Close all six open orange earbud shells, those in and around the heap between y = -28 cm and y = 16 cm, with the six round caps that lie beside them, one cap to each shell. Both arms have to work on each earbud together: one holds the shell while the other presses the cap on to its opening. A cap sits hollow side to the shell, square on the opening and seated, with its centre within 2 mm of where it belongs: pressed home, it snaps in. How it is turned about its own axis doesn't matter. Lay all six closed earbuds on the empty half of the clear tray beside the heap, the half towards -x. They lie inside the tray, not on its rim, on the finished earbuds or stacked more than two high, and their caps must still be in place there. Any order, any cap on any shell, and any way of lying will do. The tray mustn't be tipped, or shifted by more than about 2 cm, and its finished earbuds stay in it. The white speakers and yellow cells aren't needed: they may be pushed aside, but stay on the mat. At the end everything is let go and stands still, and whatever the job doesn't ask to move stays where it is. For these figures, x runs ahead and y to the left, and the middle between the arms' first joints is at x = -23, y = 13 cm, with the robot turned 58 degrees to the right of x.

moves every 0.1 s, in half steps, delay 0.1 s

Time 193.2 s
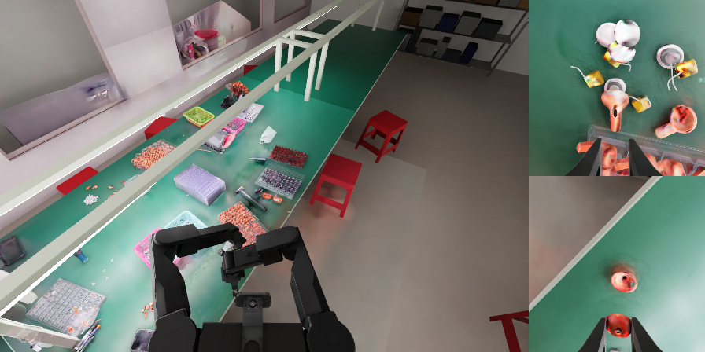C548 R466794349500600500403500477015e524704359 L469795388517598497425515565016e408703354

L497516488
L496514496
L496514500
L494516500
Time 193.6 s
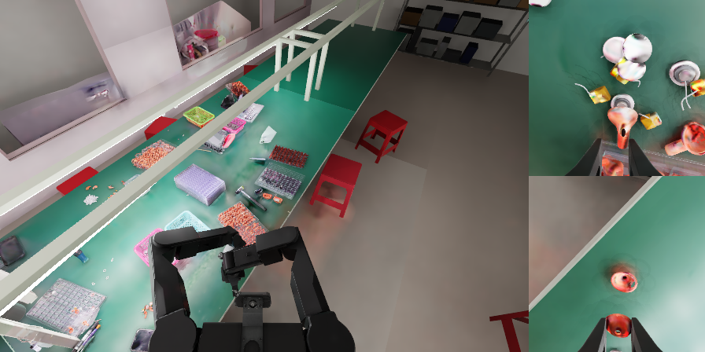C548 R466794349500600500403500477015e524704359 L470797386519598498426515565016e407705353

L494512502
L496508502
L498504504
L498502502
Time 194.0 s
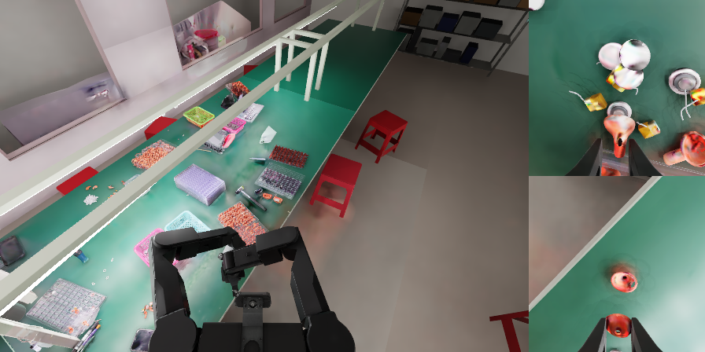C548 R466794349500600500403500477015e524704359 L469799386519598498425515565016e407706353

L498502502
hold
hold
hold
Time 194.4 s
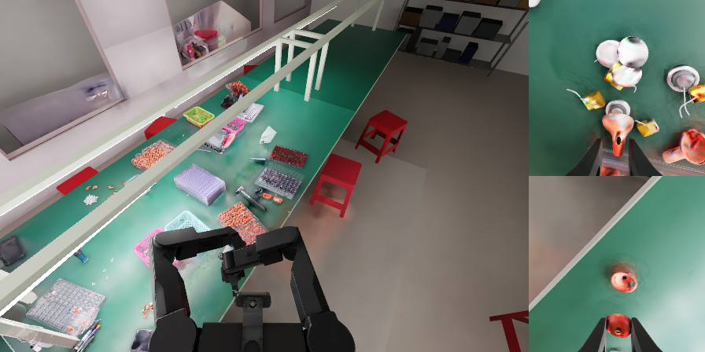C548 R466794349500600500403500477015e524704359 L470799387518598499425515565016e407706353

L496502500
L496502500
L496492500
L494480500
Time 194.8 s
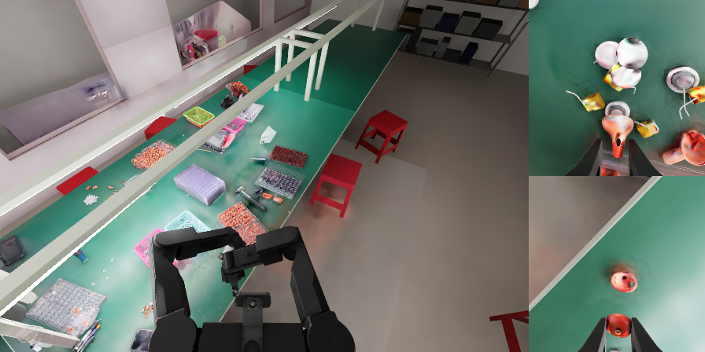C548 R466794349500600500403500477015e524704359 L470799387518598499426514565016e407706353

L496486502
L500496502
L498500504
L496504502
